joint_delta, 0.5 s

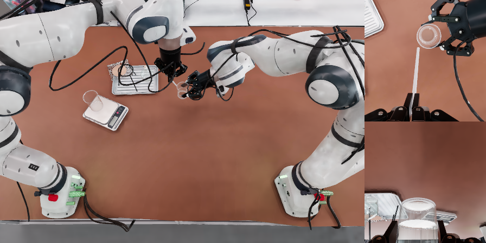R joints 25 21 18 -124 89 149 49, 415 -22 144, -3 77 -63, -100 -4 0, 55. L joints -19 17 -40 -93 7 101 -39, 353 32 328, -10 3 -99, -35 -94 1, 5. Camera -212 -13 1105, 43 0 -90, 0 -100 0

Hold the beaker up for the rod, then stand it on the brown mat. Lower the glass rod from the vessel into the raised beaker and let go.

R510507503512498523519460 L468542507548538494459495
